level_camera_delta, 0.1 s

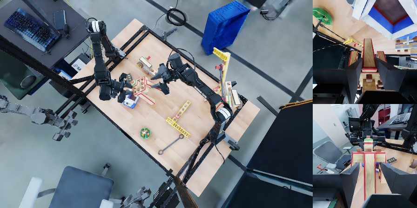R -24 853 342, -90 42 -15, -5 25 97, 49. L -147 926 316, 82 57 -10, -5 24 97, 31. Camera 1109, 0 97 24, 100 0 0

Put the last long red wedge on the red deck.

R529490510500501500500 L500500500500500500469
